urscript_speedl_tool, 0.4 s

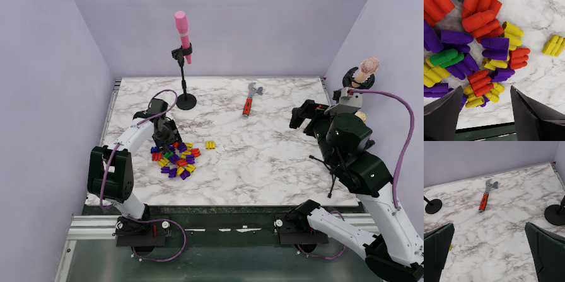R 291 544 420, 3 15 99, 98 18 -6, 87. L -157 863 480, 19 94 27, 89 -29 35, 55. Camera 947, 0 86 51, 100 0 0

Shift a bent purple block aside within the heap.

speedl(in_tool([0.000, 0.000, 0.000, 0.00, 0.00, 0.00]), a=5) # right
rq_move(0) # right
speedl(in_tool([-0.003, -0.020, 0.023, -0.07, 0.01, -0.05]), a=5) # left
rq_move(92) # left
